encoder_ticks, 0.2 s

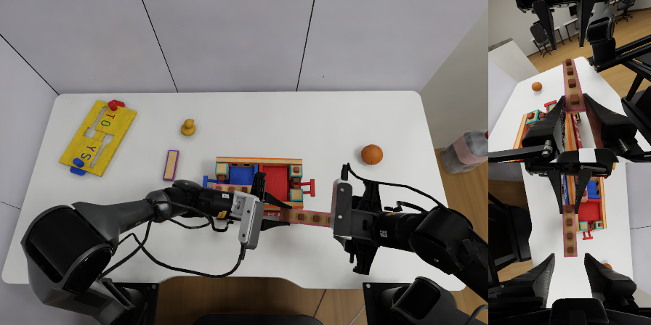R joints 42 51 -43 1 60 -41, 151 -165 224, 29 33 -90, 95 -18 24, 55. L joints -39 100 -41 74 -52 -21, 182 -56 169, -8 -92 -37, -96 17 -23, 31. Camera 12 8 854, 40 3 -92, 0 -100 -4
2526,2632,1559,2064,2730,1586,55,1603,3189,1584,2893,1455,1808,31

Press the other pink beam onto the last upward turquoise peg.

2508,2642,1576,2083,2709,1553,53,1603,3189,1583,2893,1455,1808,0
